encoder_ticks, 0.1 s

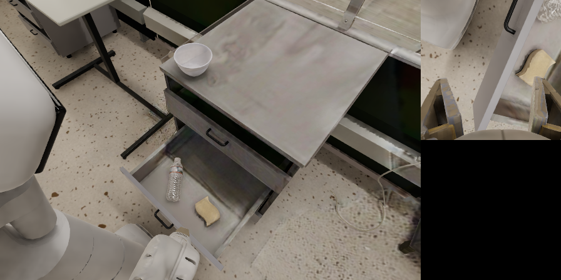R joints -60 13 78 136 -7 31 -96, 193 -130 -260, 11 24 -97, 87 45 21, 100. Camera 199 -277 577, 36 38 -85, 72 -69 0
1362,2197,2941,3591,1964,2403,960,100

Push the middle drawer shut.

1407,2249,2919,3618,1832,2422,1049,100
